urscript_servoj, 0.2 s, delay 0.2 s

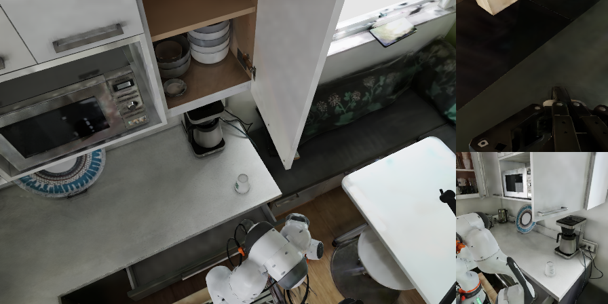R joints -89 18 14 -147 53 129 -98, 227 -285 -101, 60 42 -68, 20 75 64, 0. Camera -164 77 1529, 48 -22 -85, -41 -91 0
servoj([-1.5467, 0.3078, 0.2511, -2.5679, 0.9302, 2.2574, -1.7101])
rq_move(255)

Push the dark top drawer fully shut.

servoj([-1.4967, 0.4680, 0.3254, -2.4124, 0.9839, 2.2046, -1.6955])
